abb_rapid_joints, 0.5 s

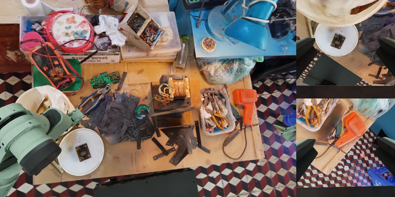R joints 127 -61 -72 -119 44 139 -16, 417 -441 267, 30 2 -95, 63 -76 18, 75. L joints 35 88 -70 -88 -42 129 -92, 471 276 214, -6 -4 -100, 60 -80 0, 75. Camera 440 129 907, 15 -17 -97, -15 -98 15
T_ROB_R: MoveAbsJ [126.5,-61.1,-72.2,-118.8,43.6,139.2,-16.0], vmax, fine, tool0;
T_ROB_R: g_MoveTo 75.4;
T_ROB_L: MoveAbsJ [35.3,87.8,-70.1,-87.9,-41.8,129.5,-91.8], vmax, fine, tool0;
T_ROB_L: g_MoveTo 75.4;

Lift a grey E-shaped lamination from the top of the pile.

T_ROB_L: MoveAbsJ [29.3,100.7,-62.1,-72.8,-33.0,120.1,-114.8], vmax, fine, tool0;
